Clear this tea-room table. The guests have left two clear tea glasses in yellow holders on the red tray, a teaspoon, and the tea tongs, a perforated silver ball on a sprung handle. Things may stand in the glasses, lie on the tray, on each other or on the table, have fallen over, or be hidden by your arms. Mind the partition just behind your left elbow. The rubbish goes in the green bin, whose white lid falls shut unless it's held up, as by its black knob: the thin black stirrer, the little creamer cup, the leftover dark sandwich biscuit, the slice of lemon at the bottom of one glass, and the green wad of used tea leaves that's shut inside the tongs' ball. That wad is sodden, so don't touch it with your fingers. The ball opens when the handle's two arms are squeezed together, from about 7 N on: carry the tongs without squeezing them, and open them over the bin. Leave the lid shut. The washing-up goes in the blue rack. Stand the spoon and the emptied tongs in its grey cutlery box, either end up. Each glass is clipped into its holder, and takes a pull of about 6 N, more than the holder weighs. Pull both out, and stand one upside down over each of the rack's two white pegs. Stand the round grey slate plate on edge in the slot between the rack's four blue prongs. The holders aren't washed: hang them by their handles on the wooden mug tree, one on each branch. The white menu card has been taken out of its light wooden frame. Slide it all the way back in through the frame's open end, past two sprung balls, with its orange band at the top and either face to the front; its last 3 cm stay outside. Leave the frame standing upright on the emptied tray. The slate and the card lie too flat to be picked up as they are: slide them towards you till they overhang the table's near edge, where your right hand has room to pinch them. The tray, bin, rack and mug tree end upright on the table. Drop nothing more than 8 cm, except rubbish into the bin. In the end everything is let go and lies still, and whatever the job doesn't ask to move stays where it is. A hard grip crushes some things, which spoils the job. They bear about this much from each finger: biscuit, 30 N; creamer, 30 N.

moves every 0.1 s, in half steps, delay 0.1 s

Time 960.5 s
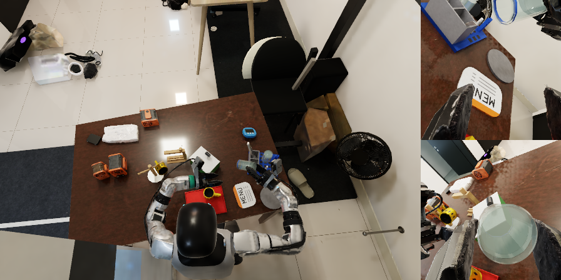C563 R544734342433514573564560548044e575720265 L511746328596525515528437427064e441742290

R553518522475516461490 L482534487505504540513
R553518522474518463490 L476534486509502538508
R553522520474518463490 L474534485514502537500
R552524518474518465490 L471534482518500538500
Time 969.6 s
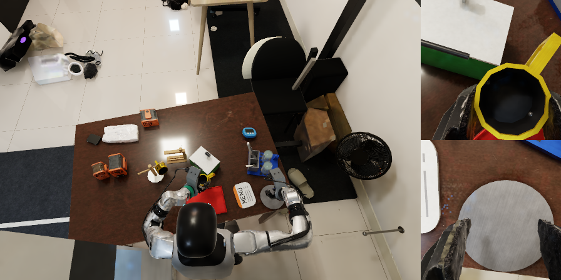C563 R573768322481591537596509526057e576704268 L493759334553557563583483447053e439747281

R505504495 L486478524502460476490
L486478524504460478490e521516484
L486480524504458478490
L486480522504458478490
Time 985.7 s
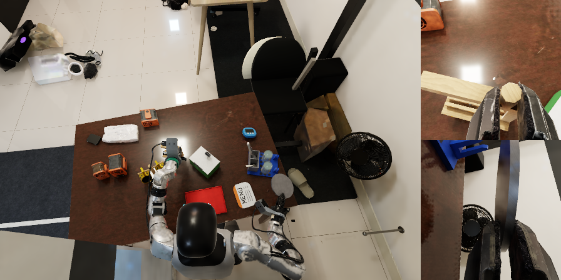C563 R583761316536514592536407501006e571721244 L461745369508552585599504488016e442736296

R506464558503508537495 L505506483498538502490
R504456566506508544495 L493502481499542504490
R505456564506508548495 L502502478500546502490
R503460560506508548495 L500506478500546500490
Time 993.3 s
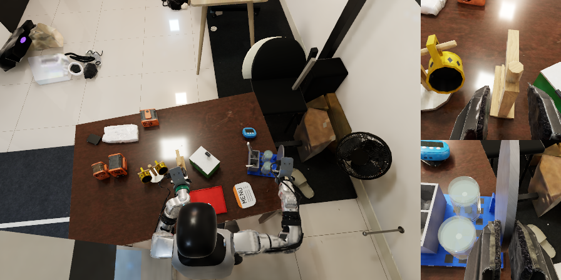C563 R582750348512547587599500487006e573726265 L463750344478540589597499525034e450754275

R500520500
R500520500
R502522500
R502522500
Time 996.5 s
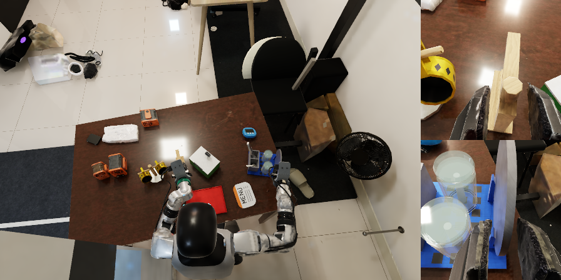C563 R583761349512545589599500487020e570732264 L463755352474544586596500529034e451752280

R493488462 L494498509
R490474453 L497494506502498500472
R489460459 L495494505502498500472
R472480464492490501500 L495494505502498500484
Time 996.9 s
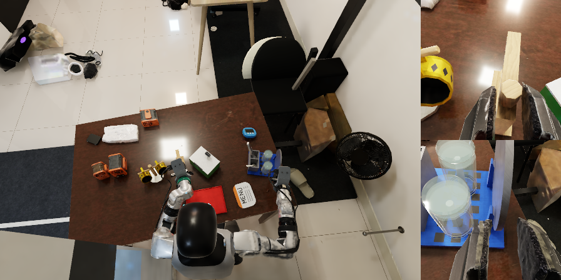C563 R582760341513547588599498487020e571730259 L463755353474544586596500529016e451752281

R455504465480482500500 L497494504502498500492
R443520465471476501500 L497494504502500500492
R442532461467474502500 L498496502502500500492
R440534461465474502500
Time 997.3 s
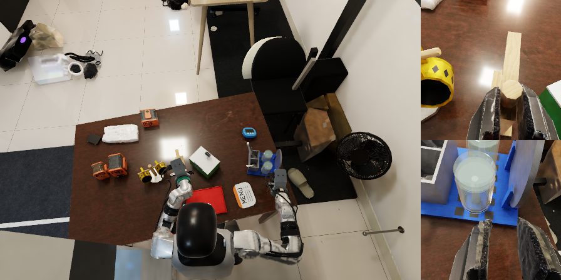C563 R574762335503558581600496499020e573725256 L462755353473544586595500530016e452752281

R438540458463474501500
R430538459463476503537
R424534462463478503537
R416524471465482504524 L500474500
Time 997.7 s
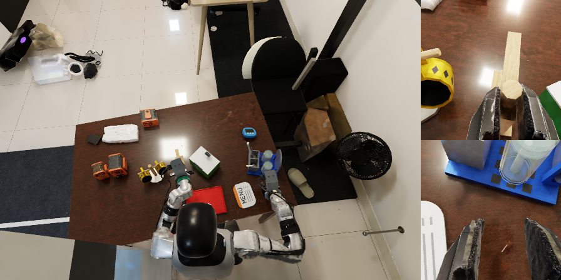C563 R563766330491573568599498514052e574723259 L462755353473544586595499530016e452751282

R418522473467486504506 L500454500
R425518476469488504500 L500450498
R437518476473492505500 L503476496
R447516480477494504500 L503494496e518500503
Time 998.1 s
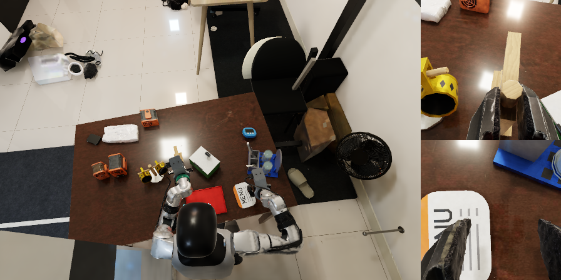C563 R550768328486582556598502522057e573724266 L462747354473542587595499530016e453750284

R457514482481496503500 L503504496e517504497
R464510485485496503500 L502502498
R472510487487498504500
R477508490489498504500 L502504498
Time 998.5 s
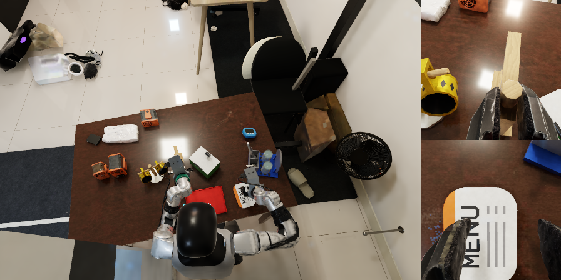C563 R544768327484585550597505524057e572726271 L462746354473543586595499530016e455750285

R479506492489498502500 L504504499
R481506494491498503500 L504504499
R479506494491498503500 L504504499
R481506492491500503500
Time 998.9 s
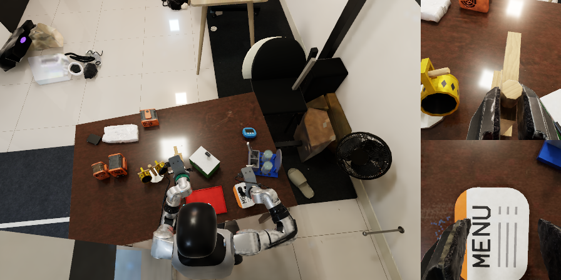C563 R541769327483587547597506525057e571726273 L462747353473543586595500530016e455750285

R487504494493500503500e492512509
R493504495495500503500e493512503 Le511502498
R496502497 Le511502498
hold
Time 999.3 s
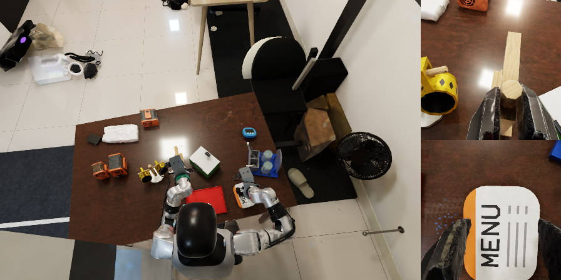C563 R539769326482588544597507525057e570728274 L463747353474544586596499529016e456750285

L492496501
hold
hold
hold
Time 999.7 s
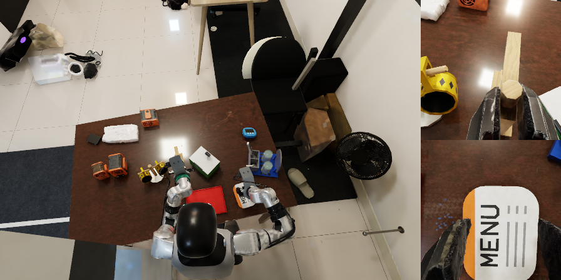C563 R539769326482588544597507525057e570728274 L462747353473543586595500530016e456750284

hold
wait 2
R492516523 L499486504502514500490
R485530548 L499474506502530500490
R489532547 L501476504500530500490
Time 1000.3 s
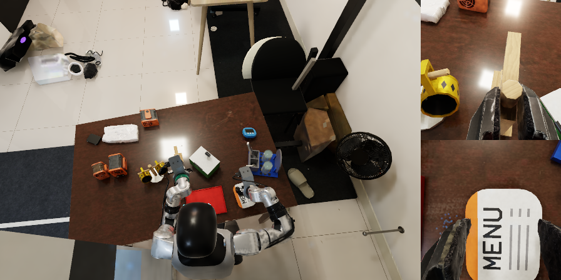C563 R538770328480587544596510524057e569729276 L461746354476543587596500527016e455750285

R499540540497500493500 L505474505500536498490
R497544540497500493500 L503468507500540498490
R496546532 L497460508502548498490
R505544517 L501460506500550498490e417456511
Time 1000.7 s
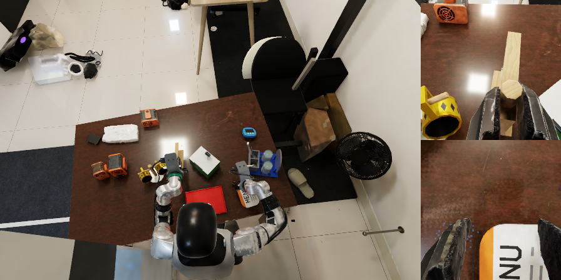C563 R535778336480588543597510524057e564732282 L461739355498541591600501502016e445745288

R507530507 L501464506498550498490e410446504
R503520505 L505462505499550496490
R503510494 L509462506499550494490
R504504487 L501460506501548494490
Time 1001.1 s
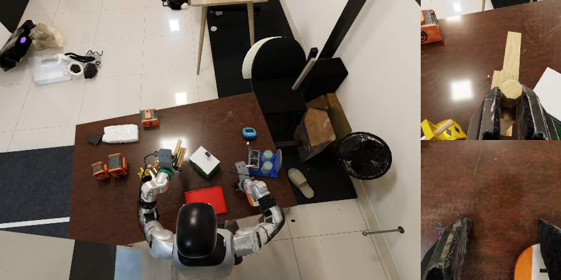C563 R536781337481588544597509523057e563733282 L461733355526542587596501471016e432736289

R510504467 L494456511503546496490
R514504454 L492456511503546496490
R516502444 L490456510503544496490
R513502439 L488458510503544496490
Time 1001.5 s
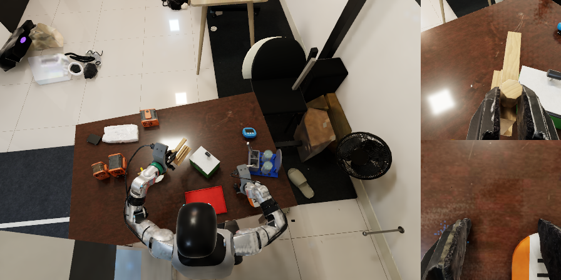C563 R539781332483587545597508523057e566733276 L461726356551542576583500445016e424725289

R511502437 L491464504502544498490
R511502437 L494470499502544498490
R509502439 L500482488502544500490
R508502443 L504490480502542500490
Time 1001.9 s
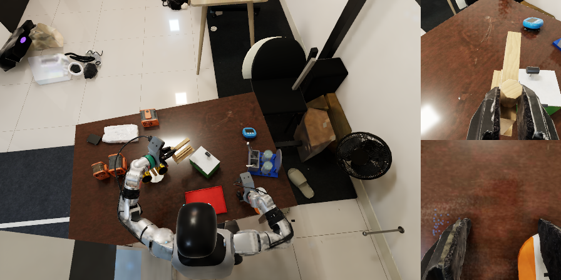C563 R542782322483587546597507522057e570731268 L462721356571541558564499423016e422717290

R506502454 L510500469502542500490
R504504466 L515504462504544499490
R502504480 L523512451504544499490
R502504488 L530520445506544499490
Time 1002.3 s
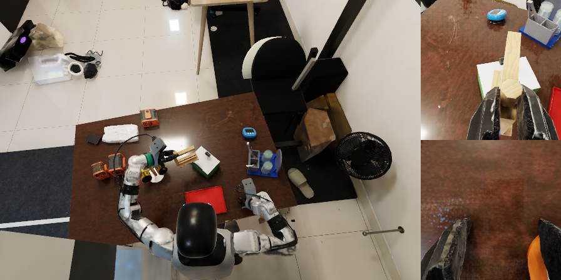C563 R542781316482587545597509523057e571729262 L465724349584541536540499408016e423716290

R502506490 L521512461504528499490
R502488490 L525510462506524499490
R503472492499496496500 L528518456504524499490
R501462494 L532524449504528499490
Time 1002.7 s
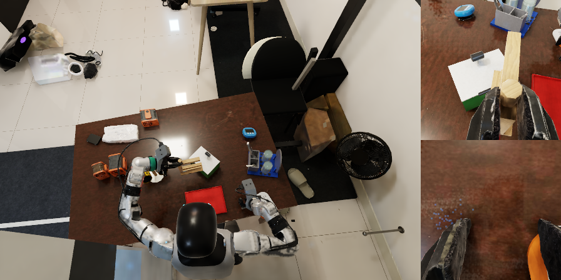C563 R543780315483588544597507524057e572728261 L470730340588543520523499403016e422719289

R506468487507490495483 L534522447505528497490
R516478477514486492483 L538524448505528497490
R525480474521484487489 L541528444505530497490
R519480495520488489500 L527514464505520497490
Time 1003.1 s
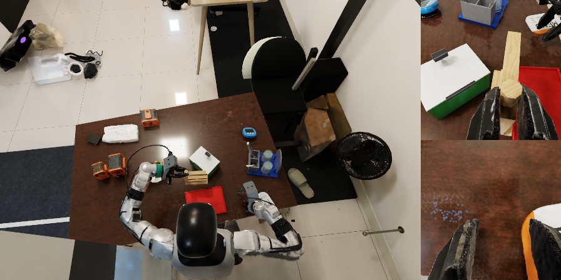C563 R546777310483588545596504528041e574723256 L477737330590543503504499400016e422723287

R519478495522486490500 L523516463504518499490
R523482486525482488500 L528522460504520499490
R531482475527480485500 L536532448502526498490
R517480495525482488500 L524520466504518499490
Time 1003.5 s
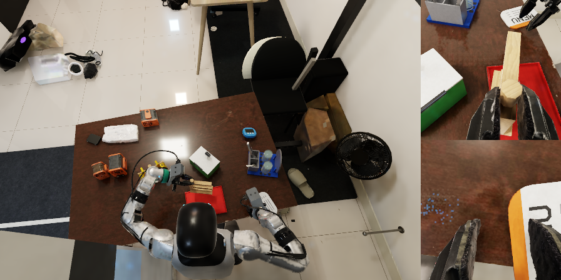C563 R551776305485584552594495535040e573717247 L483742321589544490489499401016e423726286

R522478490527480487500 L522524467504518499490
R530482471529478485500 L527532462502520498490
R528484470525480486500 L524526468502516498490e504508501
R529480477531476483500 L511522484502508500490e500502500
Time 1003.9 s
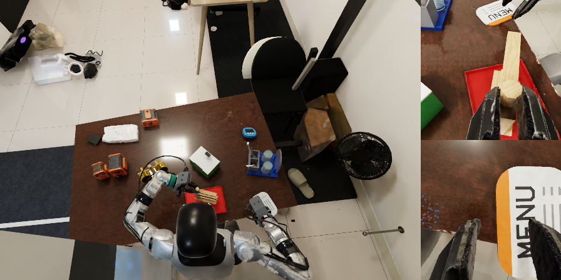C563 R556773300486577562589483541040e571711237 L488748314587544478476499403016e424729286

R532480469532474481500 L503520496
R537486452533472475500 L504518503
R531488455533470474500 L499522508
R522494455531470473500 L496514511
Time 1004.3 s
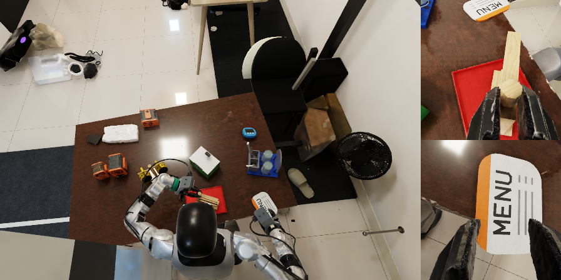C563 R562771296486567573582466546040e566709230 L489752312586545476474499403016e424730286

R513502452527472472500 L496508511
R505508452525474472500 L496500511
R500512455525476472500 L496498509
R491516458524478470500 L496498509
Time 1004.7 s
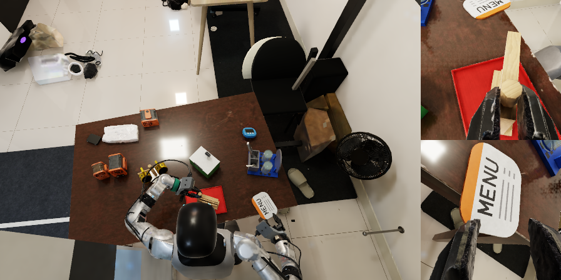C563 R567770290487552585565440547040e560713225 L489754312586545477474500403016e425731285

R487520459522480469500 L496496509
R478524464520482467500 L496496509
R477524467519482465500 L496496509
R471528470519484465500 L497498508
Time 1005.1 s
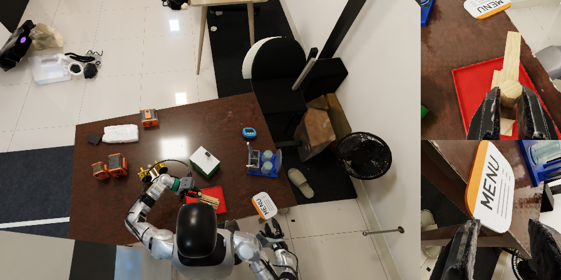C563 R566772286489539591548422540040e556720223 L489754313587544477475500403016e425731285

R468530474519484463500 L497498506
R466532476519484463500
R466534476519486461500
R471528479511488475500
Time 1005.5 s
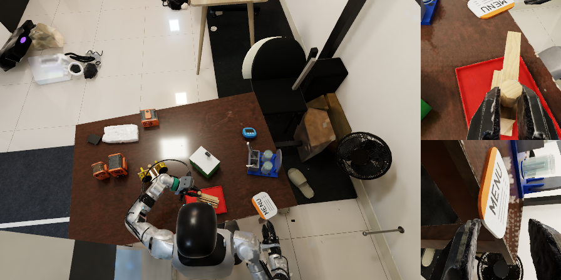C563 R562776285490526596525407528040e551726223 L488754314587544479476500403016e425731285

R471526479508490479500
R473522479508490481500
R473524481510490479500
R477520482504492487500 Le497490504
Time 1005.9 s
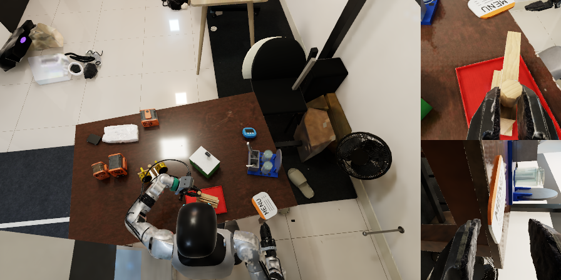C563 R560778284489520597513403521040e549730224 L488754314587544479476500403016e425731285

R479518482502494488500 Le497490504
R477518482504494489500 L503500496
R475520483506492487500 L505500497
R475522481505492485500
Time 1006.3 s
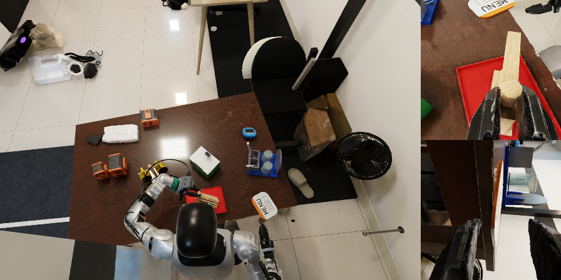C563 R559779283489515598504401515040e548733225 L488754314587545479476501403016e424730285

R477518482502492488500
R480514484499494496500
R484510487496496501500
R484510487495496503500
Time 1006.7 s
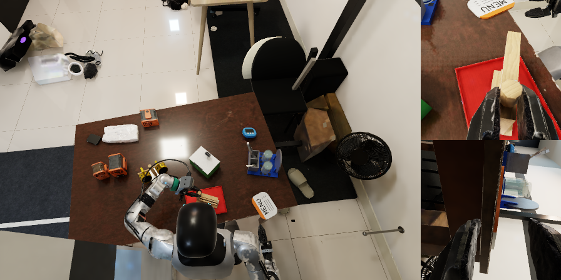C563 R557781283488511599496401511040e547735227 L488754313587544478476500403016e424730285

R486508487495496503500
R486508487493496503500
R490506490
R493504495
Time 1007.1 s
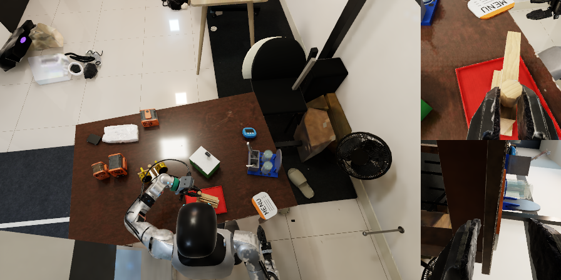C563 R556782282487513598497401512040e547735227 L488754314587544479476500403016e424730286

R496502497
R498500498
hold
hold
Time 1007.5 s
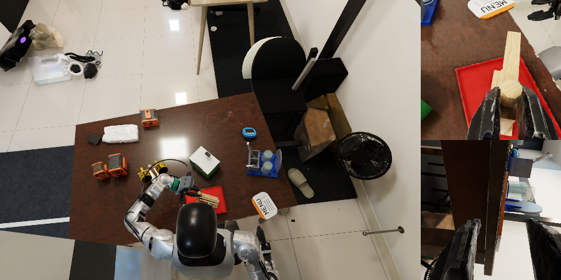C563 R556782281486514598497401513040e547734226 L488754314587544479476500403016e424730286

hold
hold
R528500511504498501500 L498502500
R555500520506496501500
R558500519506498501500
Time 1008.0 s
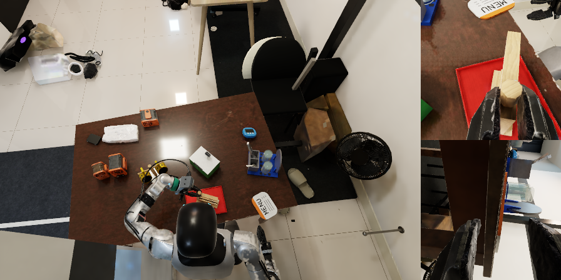C563 R558782283482512598496401512040e550735229 L488754314587544479476501403016e424730286

R560500519506502503500 L500504498
R562498526506500503500 L500506500
R550500538 L500506498
R529504540502502500500 L500504500
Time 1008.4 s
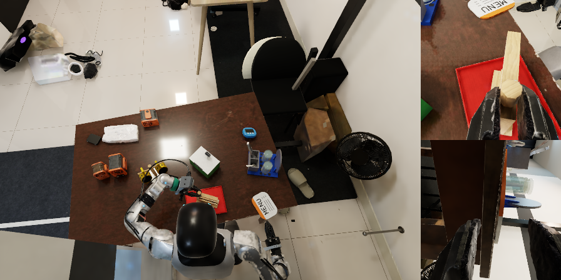C563 R567782288480509598497400508040e556737237 L488754314587544479476500403016e424730285

R508502544502504502474
R501502549502502500474
R499490536502502500485
R501482527
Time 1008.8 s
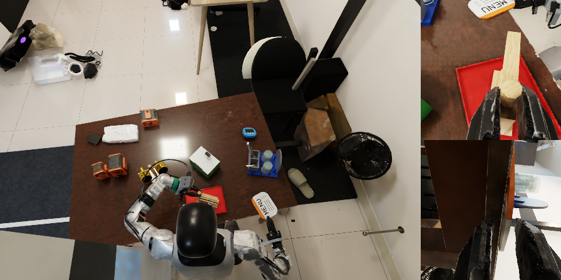C563 R568783294480510598498400509016e558739241 L488754314587544479476501403016e424730285

R503482515
R508486512
R509490508504504499485
R509492506504504499485
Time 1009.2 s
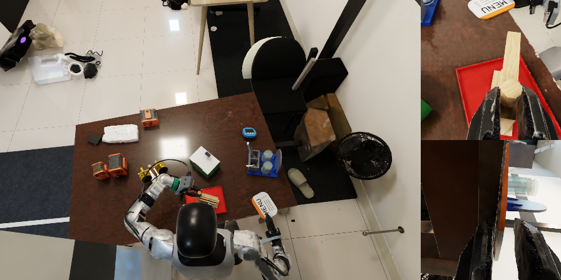C563 R567782296480510597498400509010e558738240 L488754314587544479476501403016e424730286

R509492506504504499495
R508500503
R508500503
R506500503
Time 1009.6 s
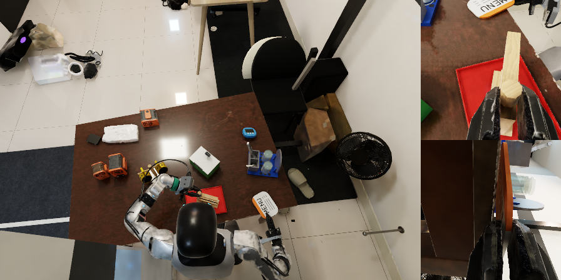C563 R568781296481508598498400508004e558738239 L488754314587544479476501403016e424730286

R504484503
R502470502
R498462502
R497466506506498503497
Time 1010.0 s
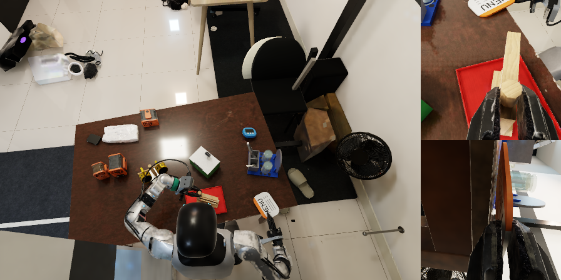C563 R569779295482511598497401511004e558736237 L488754314587544479476501403016e424730286

R497468508506498501497
R499472506
R499472504e494494487
R499472506506498501497e494496489
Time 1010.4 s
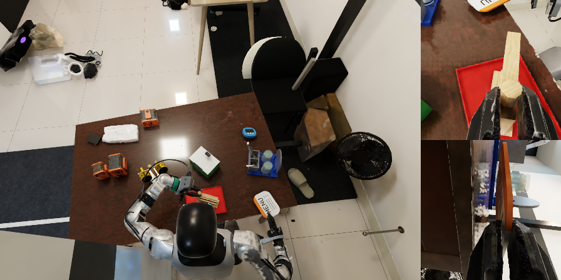C563 R569775296482511598497401510004e558734234 L488754314587544479476501403016e424730286

R497474504
R494476501
R496478501
R497482504
